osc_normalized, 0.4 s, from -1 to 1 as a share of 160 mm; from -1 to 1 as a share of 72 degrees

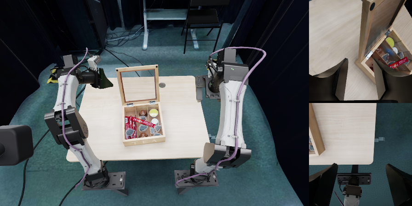R 277 -275 298, 43 -1 -90, -1 -100 1, 86. L 446 211 228, 50 -70 -50, -60 -70 38, 44. Camera -133 -29 884, 56 0 -83, -3 -100 -1

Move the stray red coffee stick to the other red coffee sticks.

[0.000, 0.000, 0.000, 0.000, 0.000, 0.000, -1.00, -0.514, -0.087, -0.171, 0.031, 0.200, 0.336, 0.00]
